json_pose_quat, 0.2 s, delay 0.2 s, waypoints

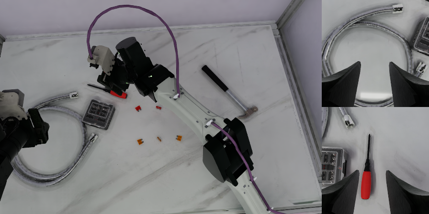R 497 125 90, 32 79 -53, 94 -34 6, 46. L 344 328 129, 75 0 -66, 1 -100 1, 49. Camera 142 -10 763, 34 -4 -94, -8 -100 1
{"right": {"position": [0.497, 0.125, 0.090], "rotation": [0.257, -0.709, -0.514, -0.410], "gripper": 0.046}, "left": {"position": [0.344, 0.328, 0.129], "rotation": [0.001, 0.912, 0.004, 0.411], "gripper": 0.049}}

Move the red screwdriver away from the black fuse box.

{"right": {"position": [0.487, 0.117, 0.039], "rotation": [0.233, -0.751, -0.503, -0.360]}, "left": {"rotation": [-0.003, 0.911, 0.004, 0.412], "gripper": 0.050}}
